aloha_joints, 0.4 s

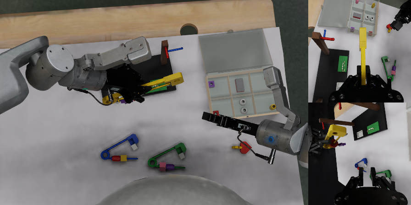R joints 31 86 -79 -129 124 8 -2, 277 -133 184, 38 71 -59, -6 -62 -78, 15. L joints -90 46 115 -104 -75 24 -27, 358 13 209, -3 -69 -72, -96 -17 20, 8. Camera 133 11 1190, 19 -2 -98, -8 -100 0
[-1.566, 0.795, 2.004, -1.813, -1.313, 0.422, -0.463, 0.11, 0.547, 1.506, -1.379, -2.251, 2.156, 0.144, -0.035, 0.22]

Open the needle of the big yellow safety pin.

[-1.468, 0.835, 1.975, -1.754, -1.488, 0.357, -0.562, 0.00, 0.474, 1.380, -1.426, -2.267, 2.156, -0.133, 0.051, 0.20]
